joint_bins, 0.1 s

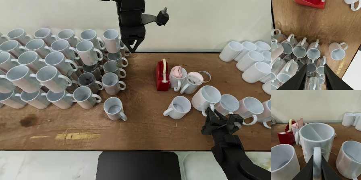R joints 18 47 45 -117 -45 -53 -23, 390 -281 130, 98 -6 -20, -6 -100 0, 12. L joints 101 -19 -113 92 93 -11 -70, 557 38 311, 6 0 -100, -99 -15 -6, 32. Torso joints 60. Base. Camera 217 26 593, 50 0 -87, 0 -100 0

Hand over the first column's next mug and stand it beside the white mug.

128 128 128 130 128 129 127 0 128 128 128 128 128 128 128 82 128 128 128 128
